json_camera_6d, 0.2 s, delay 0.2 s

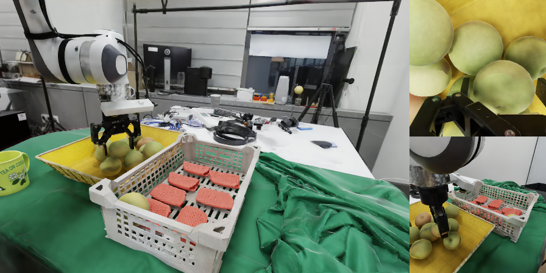R -278 48 648, -5 94 34, -72 20 -67, 81. Camera 357, 5 -94 -34
{"arm": {"position": [-0.278, 0.048, 0.648], "rotation": [0.693, 0.278, -0.665, -0.719, 0.197, -0.666], "gripper": 0.081}}

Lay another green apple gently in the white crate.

{"arm": {"position": [-0.279, 0.048, 0.649], "rotation": [0.693, 0.279, -0.665, -0.719, 0.198, -0.666], "gripper": 0.077}}
